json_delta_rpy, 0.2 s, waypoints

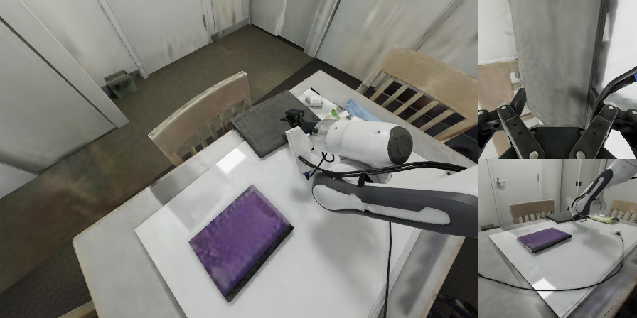R 823 -177 50, 71 -13 -69, -69 8 -72, 88. Camera 655 194 544, 34 -29 -89, -65 -76 0

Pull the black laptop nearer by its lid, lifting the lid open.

{"arm": {"position": {"x": 14.4, "y": -0.8, "z": 19.4}, "rotation": {"roll": -0.2, "pitch": -0.7, "yaw": 0.1}}}
